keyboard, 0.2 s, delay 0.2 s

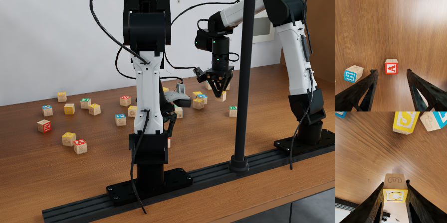R 181 469 1254, 3 100 -3, 49 1 87, 29. L -12 491 1006, 22 97 12, 44 1 -90, 59. Camera 548, 0 39 92, 100 0 0

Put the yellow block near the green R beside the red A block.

R> a38 r2 s35 i1 e5 x12 L> d6 f2 s10 i10 q2 j10 x51
